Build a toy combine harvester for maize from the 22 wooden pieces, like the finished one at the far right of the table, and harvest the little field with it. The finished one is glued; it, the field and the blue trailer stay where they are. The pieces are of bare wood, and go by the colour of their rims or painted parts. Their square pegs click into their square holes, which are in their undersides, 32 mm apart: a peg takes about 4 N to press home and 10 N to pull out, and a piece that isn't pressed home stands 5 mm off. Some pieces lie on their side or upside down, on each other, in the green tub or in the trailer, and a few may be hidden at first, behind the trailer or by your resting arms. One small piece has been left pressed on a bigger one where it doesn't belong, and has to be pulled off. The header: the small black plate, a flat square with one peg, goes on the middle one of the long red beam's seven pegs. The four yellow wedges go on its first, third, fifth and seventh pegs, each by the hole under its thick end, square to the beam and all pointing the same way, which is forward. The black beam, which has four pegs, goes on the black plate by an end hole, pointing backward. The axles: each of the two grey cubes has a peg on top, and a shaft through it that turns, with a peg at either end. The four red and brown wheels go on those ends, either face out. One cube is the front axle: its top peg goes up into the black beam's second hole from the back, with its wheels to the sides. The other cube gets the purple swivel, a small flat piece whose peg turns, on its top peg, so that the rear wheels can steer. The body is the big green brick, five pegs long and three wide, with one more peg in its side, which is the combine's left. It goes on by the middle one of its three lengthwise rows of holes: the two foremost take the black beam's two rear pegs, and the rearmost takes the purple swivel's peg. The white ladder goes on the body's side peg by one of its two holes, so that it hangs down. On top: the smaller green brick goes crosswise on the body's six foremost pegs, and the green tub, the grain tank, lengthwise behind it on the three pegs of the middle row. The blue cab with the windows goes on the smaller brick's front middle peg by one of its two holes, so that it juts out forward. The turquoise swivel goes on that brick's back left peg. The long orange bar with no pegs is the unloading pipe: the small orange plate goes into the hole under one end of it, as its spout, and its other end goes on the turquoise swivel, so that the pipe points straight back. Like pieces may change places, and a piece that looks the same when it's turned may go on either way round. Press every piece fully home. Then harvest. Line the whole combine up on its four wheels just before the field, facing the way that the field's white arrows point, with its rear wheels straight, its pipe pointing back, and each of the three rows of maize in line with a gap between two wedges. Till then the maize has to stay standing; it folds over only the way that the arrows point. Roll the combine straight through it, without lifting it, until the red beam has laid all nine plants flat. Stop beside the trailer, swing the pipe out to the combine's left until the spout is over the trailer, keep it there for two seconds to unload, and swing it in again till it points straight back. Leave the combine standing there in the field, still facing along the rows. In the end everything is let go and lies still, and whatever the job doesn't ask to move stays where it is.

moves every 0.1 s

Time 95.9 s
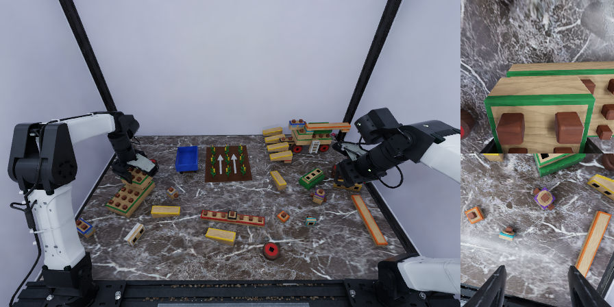C540 R580616357489591539596500527051 L405646392501600500463500407063

L497503502
L498501502
L498500501
L498500501
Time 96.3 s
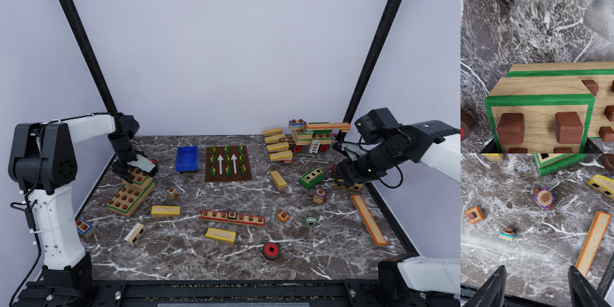C540 R580616357489591539596500527051 L405646392501600500463501407063

L498500500
L498500500
L498500500
L498500500
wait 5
L500501500
L500502500
L500502501
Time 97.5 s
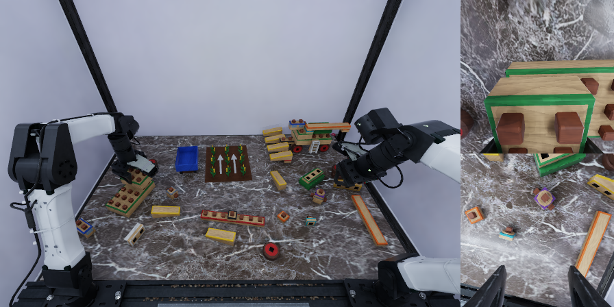C540 R580616357489591539596500527051 L405647392500600500463500407063

hold
hold
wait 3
L500502500
L500505500
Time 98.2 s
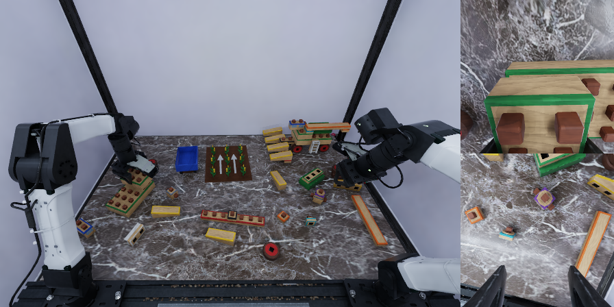C540 R580616357489591539596500527051 L404647392500600500463500407063

L500504500
L500504500
hold
hold
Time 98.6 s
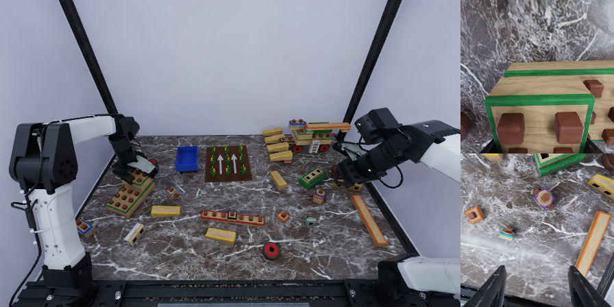C540 R580616357489591539596500527051 L404648392500600500463500407063

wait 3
L500502500
L500503500
L500504500
L500504500
L500508496497500501490
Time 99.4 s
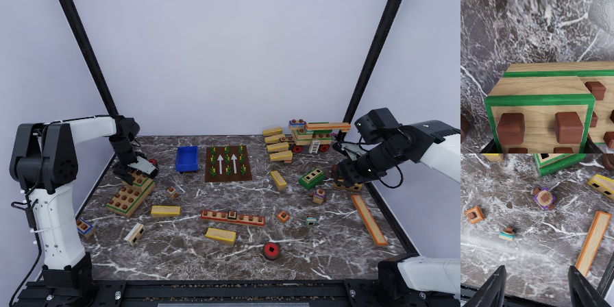C540 R580616357489591539596500527051 L404649392500600500463500407063

L499514492495500501490
L499520487493500501490
L499525484491500501490
L499531480488500501490
L499536476486500501490
L499542472484500501490
L498548468481500501490
L498552466480500501490
L498557462477500502490
L498561458476500502490
L498565454474500502490
L498570450472500502490
L497576446469500502490
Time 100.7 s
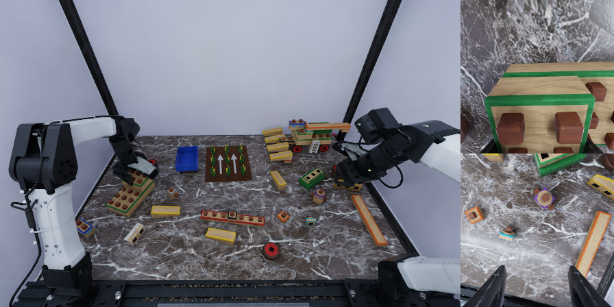C540 R580616357489591539596500526051 L404649392500600501463501407063

L498575446469499502490
L499574446468498501490
L498572447470500501490
L500500500500500500490
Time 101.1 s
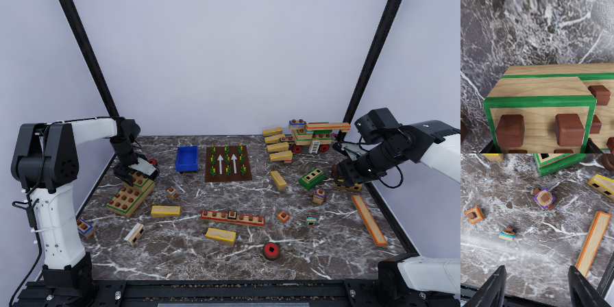C540 R580616357489591539596500526051 L404651392500600500463500407063

hold
L500497501
L500500499
hold
L500498499
L500495499
L500495499
L500495499
L500496499
L500495499
L500496499
L500496499
L500496499
L500496499
L500496500
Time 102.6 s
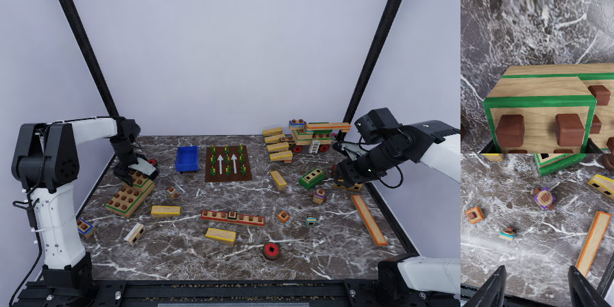C540 R580616357489591539596500526051 L404650392500600498463498407063

L500497501
L500497502
L500498502
L500498502
L500498502
L500498502
L501498502
L500499502
L500499501
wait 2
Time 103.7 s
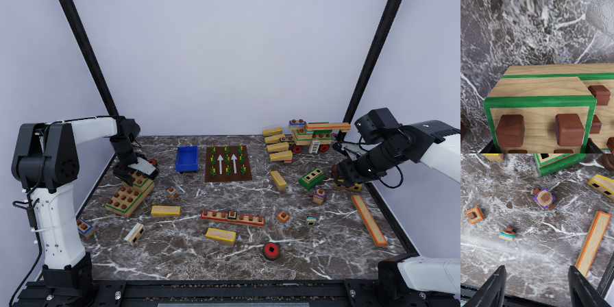C540 R580616357489591539596500526051 L404650392500600498463498407063

R484499505498494499514 L501501501501500500522
R469497510496488498514 L500502501501500500522
R448496514493481497509 L500502501501500500520
R436499514489477495500 L500502501
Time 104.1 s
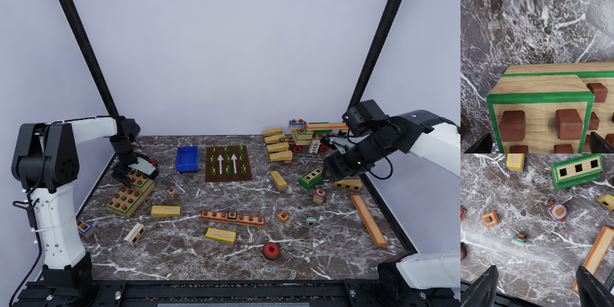C540 R569612361485592537592500539065 L404650392500600498463498407083

R430504507488476493500 L500484501
R429504500488476492500 L500467501
R431505490490476491500 L503444497502493500500
R433506485490477491500 L506430488503486500500
